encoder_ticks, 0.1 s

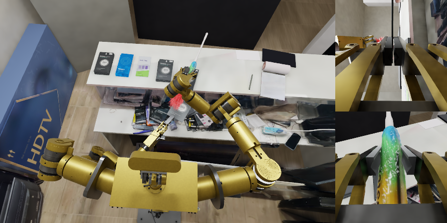R joints -11 100 46 -63 -12 111 60, 648 -150 502, 79 -31 -53, -37 -93 -1, 32. L joints 63 94 5 -105 60 85 15, 347 -49 425, 83 -56 0, 0 0 -100, 3. Camera -142 -37 1464, 45 1 -89, 7 -100 2
1925,3187,2575,1326,1906,3310,2731,32,2766,3113,2111,851,2728,3016,2221,3

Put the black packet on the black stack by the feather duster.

1895,3107,2564,1173,1974,3327,2683,0,2766,3113,2111,851,2728,3016,2221,0
